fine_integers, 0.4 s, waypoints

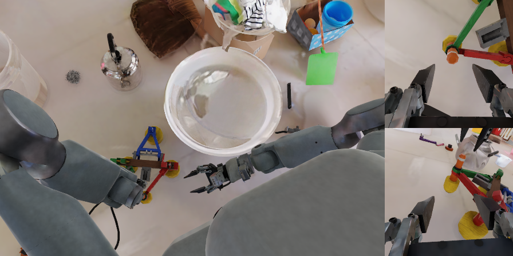R 223 27 154, 16 92 -36, 92 -1 38, 59. L 262 205 193, 0 0 -100, 57 -82 0, 54. Camera 110 68 1198, 28 -14 -95, -44 -90 0
22279,2691,15424,-13647,-17619,-13470,5920,26180,20517,19265,-29956,-9441,-28,5377

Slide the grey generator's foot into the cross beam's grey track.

21013,-4891,14572,-9777,-21919,-13653,6033,26184,20502,19275,-29963,-9438,-32,5538
